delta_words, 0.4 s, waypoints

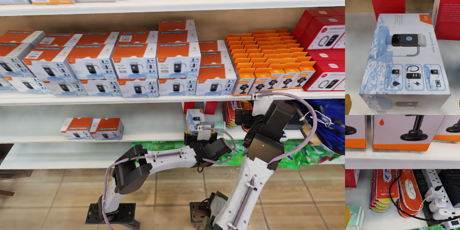R 304 465 387, 28 39 88, 95 -24 -19, 93. L 119 674 423, -5 38 92, 100 3 4, 94. Camera 748, -1 78 62, 100 1 0

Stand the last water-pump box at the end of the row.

R right 0 open 1 L right 1 up 7 away 4 tipright 1 open 1
